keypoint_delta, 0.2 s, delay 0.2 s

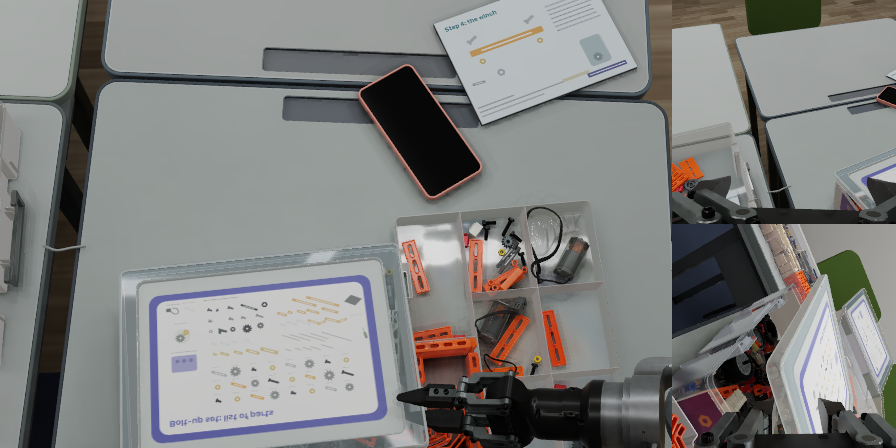R 76 1099 180, -94 33 10, -26 -87 42, 33. L -366 900 167, 27 57 77, 94 1 -33, 101. Camera 1223, 0 95 32, 100 0 0

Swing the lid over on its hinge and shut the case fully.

R512521497500496507500500491
